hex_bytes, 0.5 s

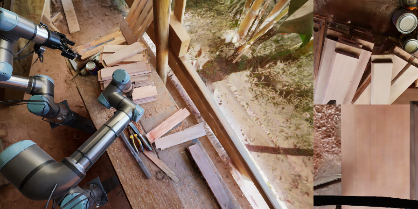R -179 959 374, -2 100 8, -21 -8 97, 72. L -425 698 528, 40 89 24, -50 0 87, 88. Camera 1100, 0 95 31, 100 0 0

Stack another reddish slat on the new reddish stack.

80886490D800800800A44800800800800800800000
